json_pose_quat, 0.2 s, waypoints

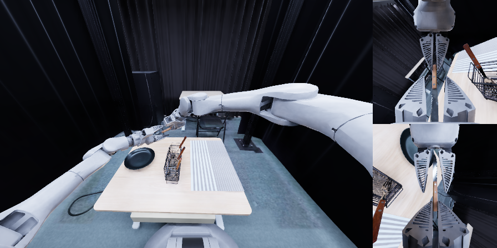R 690 136 223, 56 38 -74, 58 46 67, 13. L 671 185 203, 76 -61 -23, -58 -46 -67, 65. Base. Camera 37 25 626, 87 0 -50, 0 -100 0
{"right": {"position": [0.690, 0.136, 0.223], "rotation": [0.176, 0.414, 0.836, 0.315], "gripper": 0.013}, "left": {"position": [0.671, 0.185, 0.203], "rotation": [0.025, -0.589, 0.519, -0.618], "gripper": 0.065}, "base": [0.000, 0.000, 0.000]}

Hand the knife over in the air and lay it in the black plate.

{"right": {"gripper": 0.000}, "left": {"position": [0.672, 0.185, 0.204], "gripper": 0.064}, "base": [0.000, 0.000, 0.001]}
